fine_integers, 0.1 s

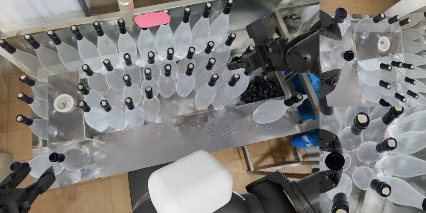R 527 -329 184, 43 19 -88, 39 -92 -1, 31. L 208 393 338, 56 -8 -83, -12 -99 1, 60. Camera 157 47 944, 29 -5 -96, -16 -99 0
52692,-32898,18365,-28954,-5778,-7201,3108,20834,39263,33769,29537,-1786,9116,5990

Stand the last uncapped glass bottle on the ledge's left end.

53605,-32652,22173,-28700,-6021,-7709,0,20835,39257,33770,29543,-1787,9103,5958
